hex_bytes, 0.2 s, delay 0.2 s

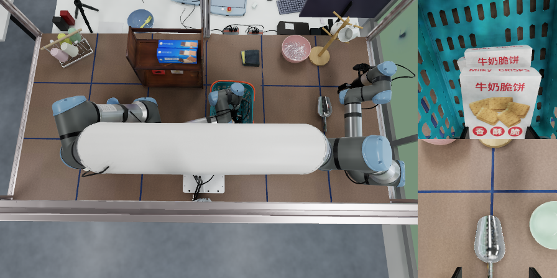R 817 1374 594, -13 99 3, 99 13 0, 87. L 137 1535 445, -9 92 -38, 98 1 -21, 75. Camera 1611, 1 98 22, 100 -1 0

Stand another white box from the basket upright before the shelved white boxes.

80080080080080080001474475156380080080025F
